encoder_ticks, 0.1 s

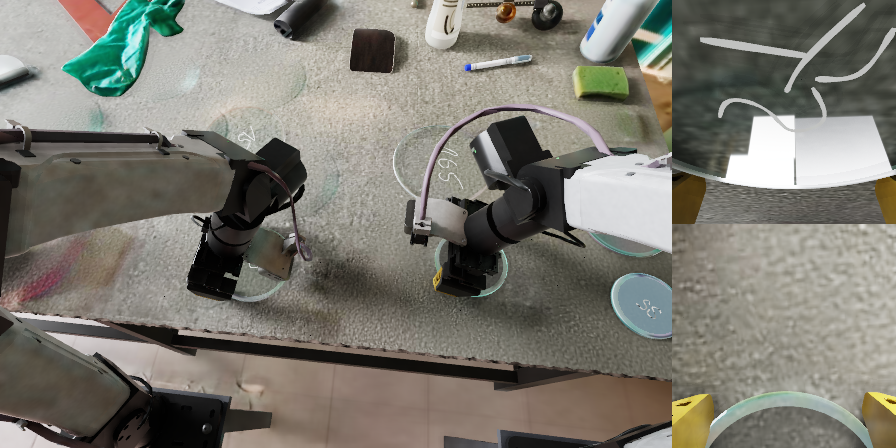R joints 23 98 52 -33 -20 -61, 266 -104 13, 2 38 -92, 100 -7 0, 75. L joints -28 99 51 -53 -21 64, 232 229 13, 2 41 -91, -100 6 0, 87. Camera 30 8 556, 45 9 -89, 11 -99 -4
2308,3163,2637,1669,1825,1352,75,1733,3171,2633,1442,1805,2777,87

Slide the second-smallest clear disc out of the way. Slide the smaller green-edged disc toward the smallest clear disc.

2242,3135,2607,1637,1830,1279,76,1679,3203,2673,1432,1853,2746,86
